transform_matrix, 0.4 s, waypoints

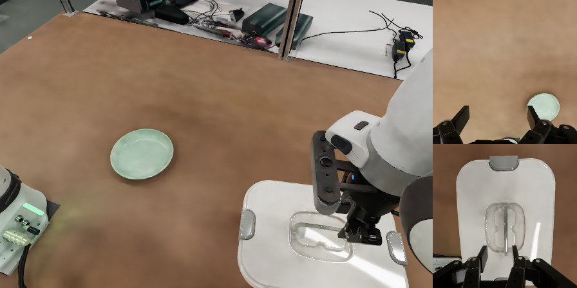R 161 -243 255, 0 -1 -100, 97 23 0, 43. L 551 528 416, -7 -1 -100, -4 -100 2, 88. Camera -102 -99 733, 57 22 -79, 36 -93 0
right matrix: -0.230 0.973 0.004 0.161 0.973 0.230 -0.007 -0.243 -0.008 0.002 -1.000 0.255; gripper: 0.043
left matrix: 0.997 -0.044 -0.068 0.551 -0.045 -0.999 -0.012 0.528 -0.067 0.015 -0.998 0.416; gripper: 0.088

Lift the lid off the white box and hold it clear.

right matrix: -0.223 0.975 0.002 0.159 0.975 0.223 -0.001 -0.240 -0.002 0.002 -1.000 0.254; gripper: 0.042
